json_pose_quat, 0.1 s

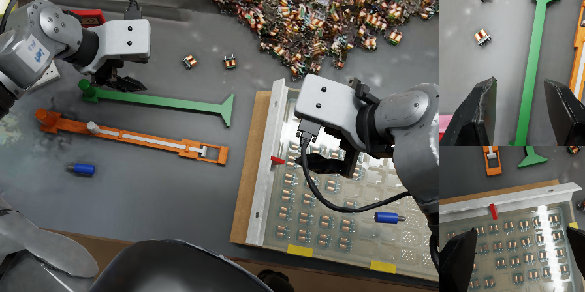R 295 -16 142, -8 49 -87, 99 15 -1, 78. L 277 244 82, 28 -49 -83, -87 -49 0, 39. Camera 100 17 724, 20 11 -97, 47 -88 0
{"right": {"position": [0.295, -0.016, 0.142], "rotation": [0.200, -0.631, -0.731, -0.164], "gripper": 0.078}, "left": {"position": [0.277, 0.244, 0.082], "rotation": [0.146, 0.826, -0.482, 0.253], "gripper": 0.039}}

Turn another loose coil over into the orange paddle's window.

{"right": {"rotation": [0.200, -0.631, -0.732, -0.164], "gripper": 0.079}, "left": {"position": [0.287, 0.236, 0.079], "rotation": [0.141, 0.834, -0.472, 0.249], "gripper": 0.040}}
